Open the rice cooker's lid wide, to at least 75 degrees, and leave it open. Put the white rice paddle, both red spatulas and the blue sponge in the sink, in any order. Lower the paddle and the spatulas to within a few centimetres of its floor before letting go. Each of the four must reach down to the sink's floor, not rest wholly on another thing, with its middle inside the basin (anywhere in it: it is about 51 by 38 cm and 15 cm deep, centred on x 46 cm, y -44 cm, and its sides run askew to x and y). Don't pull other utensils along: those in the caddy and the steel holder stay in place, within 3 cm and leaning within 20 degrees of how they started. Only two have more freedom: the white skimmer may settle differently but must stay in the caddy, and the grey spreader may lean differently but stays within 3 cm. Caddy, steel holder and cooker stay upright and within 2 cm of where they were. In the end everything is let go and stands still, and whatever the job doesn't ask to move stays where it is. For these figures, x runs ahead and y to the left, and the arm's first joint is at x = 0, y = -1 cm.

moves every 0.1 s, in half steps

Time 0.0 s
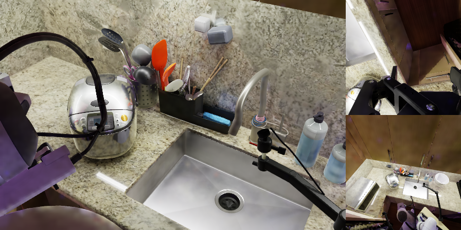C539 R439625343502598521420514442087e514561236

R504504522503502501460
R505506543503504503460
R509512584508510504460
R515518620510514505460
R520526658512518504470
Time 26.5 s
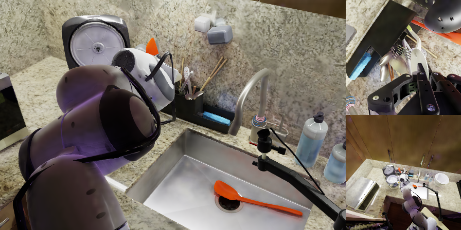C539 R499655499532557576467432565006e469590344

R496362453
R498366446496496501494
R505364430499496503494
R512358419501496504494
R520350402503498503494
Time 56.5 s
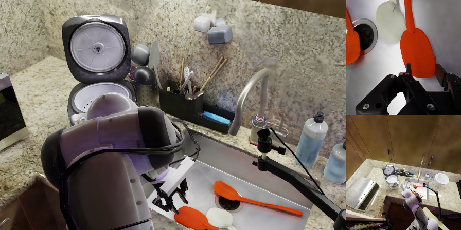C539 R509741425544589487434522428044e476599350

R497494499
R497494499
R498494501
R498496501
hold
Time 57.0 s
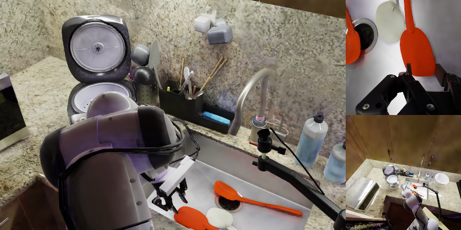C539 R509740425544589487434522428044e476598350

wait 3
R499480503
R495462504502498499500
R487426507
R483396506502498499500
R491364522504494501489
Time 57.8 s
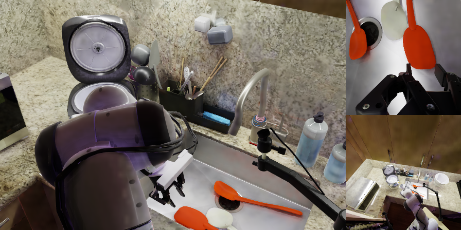C539 R506732428543590490434524429043e476593347

R501344533507492502489
R529350562512486504492
R554366585515482505500
R573390603517480507500
R584410623520478508500
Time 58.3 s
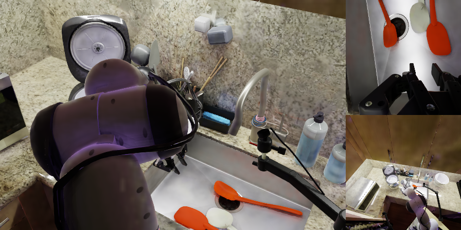C539 R510706441539592504437530428033e481581340

R588422639522476509500
R584428646523476511500
R577432649523476511500
R571436651523476511500
R564448645521478512500
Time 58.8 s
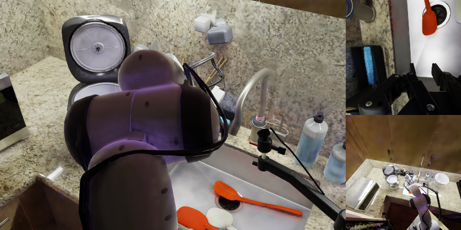C539 R524690462534592521444538427033e490581342

R561460640520478510500
R557484628518480508500
R556504620515482507500
R548522606511486507500
R543532595510488505500
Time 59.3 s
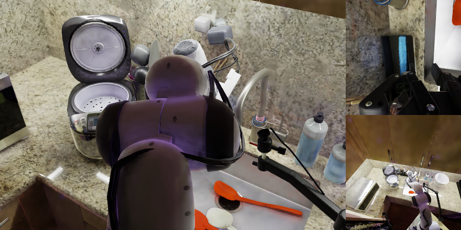C539 R534683481526590534448543426033e500589347

R535534579508490504500
R527530565505492502500
R519524548503492503500
R512518534501494502500
R511514524501494502500
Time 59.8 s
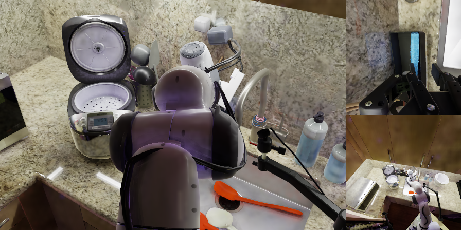C539 R537685488525589538449546427033e503598351

R509514518
R509514514499494503500
R509514514499494503500
R509514514
R510514511
R510516511
R510516511
R508516512
R508516512
R508516512
R510516511
R510516511
R510514511
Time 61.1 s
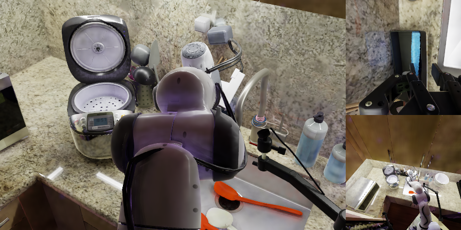C539 R537686489524589538450545426033e503599351

R508508512
R504506511
R504504511
R505506509
R505506509
R505506509
R505506509
R505506509
R505506509
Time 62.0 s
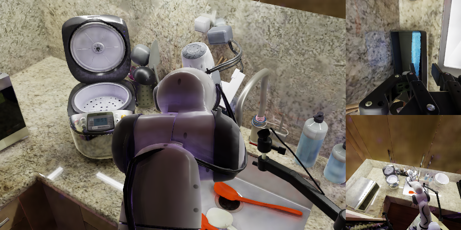C539 R537686489524589539450545426033e503600352

R509522518501500502500
R511538526501502502500
R515554531
R517562534500504500500
R517562534
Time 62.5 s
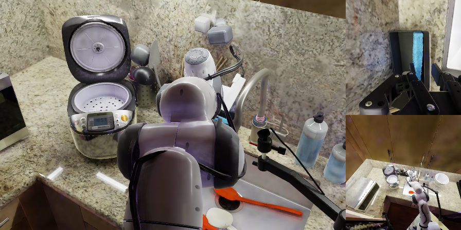C539 R539693493524589539449545427033e504608354

R517558534
R513544531
R511532526
R507516519
R505506513
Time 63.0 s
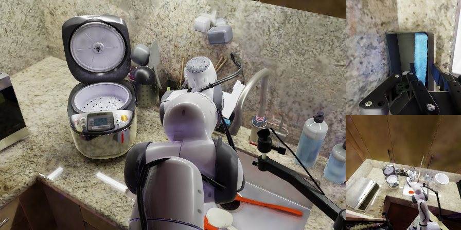C539 R541701496524589539448546428033e506620356

R501500508
R499498504
hold
hold
hold
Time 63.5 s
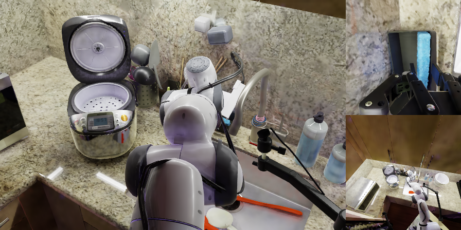C539 R541701497524589539448546428033e506622356

hold
hold
R500500500500500500467
R500500500500500500467
R502500499500500500469
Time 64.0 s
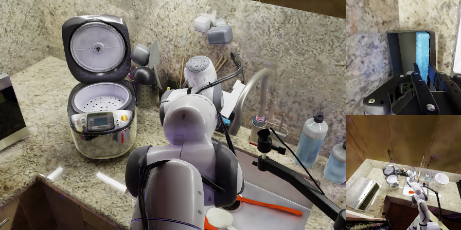C539 R541701497524589539448546428021e506623356

R502500499500498500479
R502500499500498500487
R500500500500500500489
R500500500500500500489
R500500500500500500489
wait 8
R496486495
R495470491
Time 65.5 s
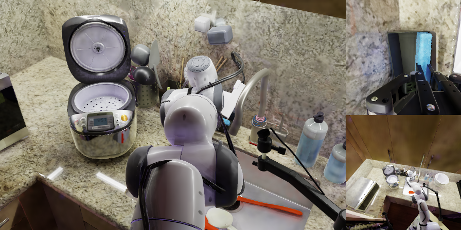C539 R542701497524589539448546428011e506622356

R493454487
R491438482
R487418469
R480404456
R454418425499500498490
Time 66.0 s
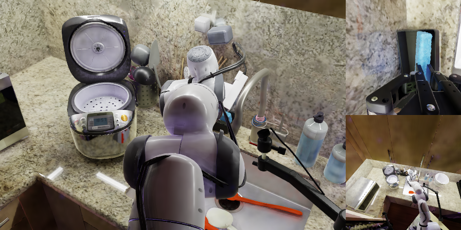C539 R541690497524588540448546428011e505613355

R431438395501500497490
R406480362502500495490
R396522327502502493490
R409604318498506494490
R430680317492506496490
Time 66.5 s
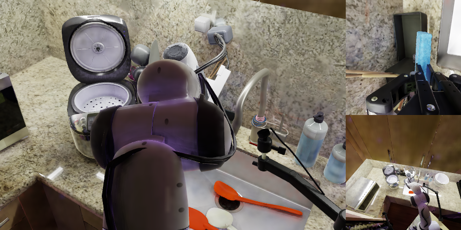C539 R525684486526585546452553430011e496592349

R457720350495506498490
R478704404504504499490
R489668451509504497490
R493646479511504496490
R492622494511502496490
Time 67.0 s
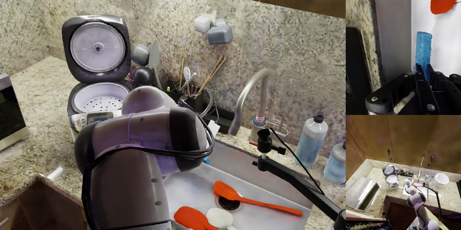C539 R520719470528586543451551429011e488599352

R489606504511500496490
R491584512511500496490
R492568513512500498490
R495546515512500498490
R497530514512502498490
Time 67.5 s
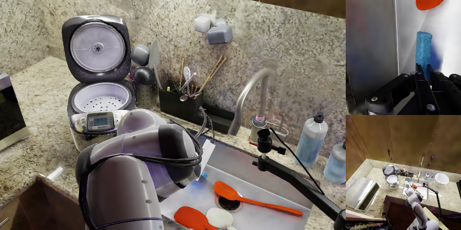C539 R518738468529585544452553430011e485614356

R498512513510502499532
R498500511508502499532
R497492510509502501532
R498490507509502501522
R499492504507502502513
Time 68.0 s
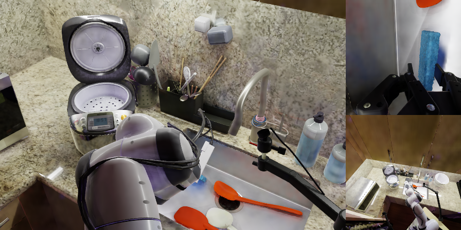C539 R518740469530584545453554431040e484617356

R499492503507502502500
R499494503507502502500
R499494503507502502500
R499494503507502502500
R499494503507502502500
R499494503507502502500
R498494501506502500500
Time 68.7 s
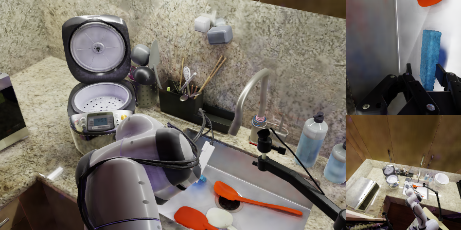C539 R518740470529583547452555432044e484617356

hold
R497498497
R498500494
R500498494
R501498496
R501498496
R500498494
R500500494
R500500494
R500498494
R500498494
R500498494
R500498494
R500498494
R500500494
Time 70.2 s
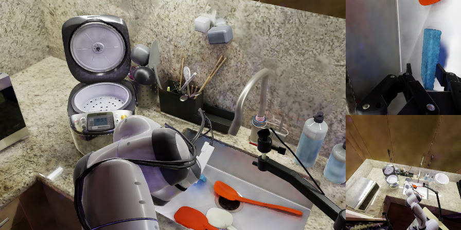C539 R518739471530582548452557433044e483617356

R500500494
R499498496
R499498496
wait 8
R494480489
R488462479
R480426462
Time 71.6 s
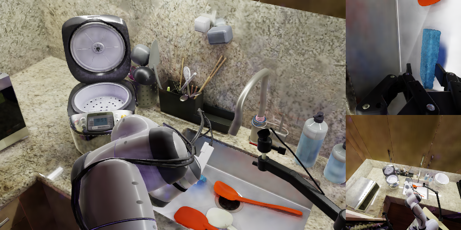C539 R518738469530582549452557433044e481615355

R473396448
R473362435
R474338428
R479334425495502504500
R481340422493502505500
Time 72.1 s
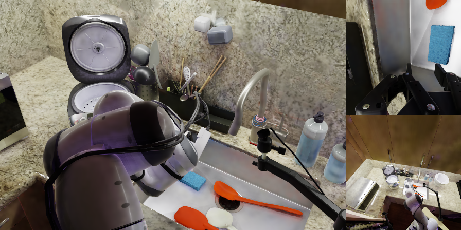C539 R514714464530581551452559435044e476595348

R486362424492502503500
R488380430490500501500
R489404440489500500500
R490420448491498499500
R494440460490498497500
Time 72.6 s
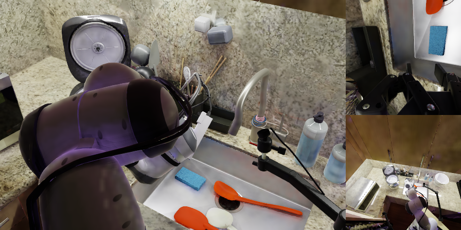C539 R511694455529581551450558436044e477577337

R497456469492496496500
R501472478492496496500
R503484486492496496500
R506490492492498494500
R504492494492496494500
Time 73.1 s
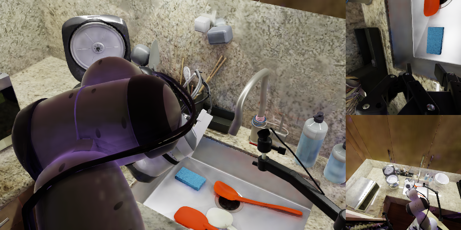C539 R511690452528582550449557435044e477573333

R503490497494496494500
R504490499494496496500
R504490499494496496500
R504490499494496496500
R504490499494496496500
R504490499494496496500
R502488499494496496500
R502488499494496496500
R502490499494498496500
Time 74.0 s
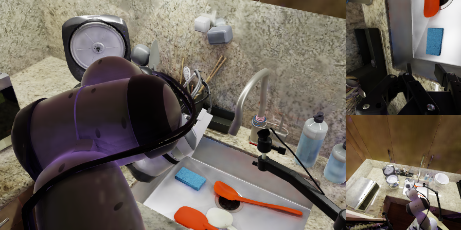C539 R511690452529582549450557434044e477573333

R502492499495498498500
R500492500
R501492502
R501494502
R501494502
R501494502
R501494502
R501494502
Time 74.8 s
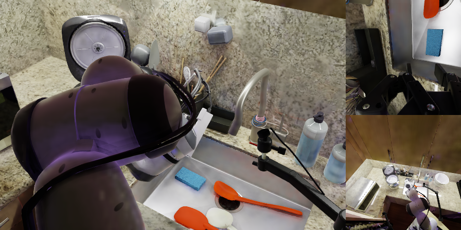C539 R511690452529582549451557434044e477572332

R499494503
R499494504
R502496506
R504500505
R504502505
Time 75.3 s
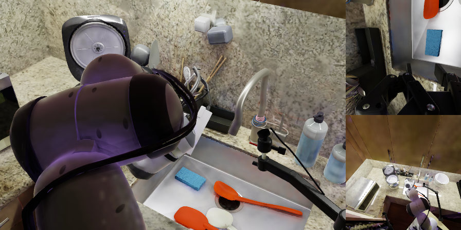C539 R511689452529583548452556433044e478571332

R504502505
R502502506
R494502525
R486502545
R471500580
R461504610
R455512635
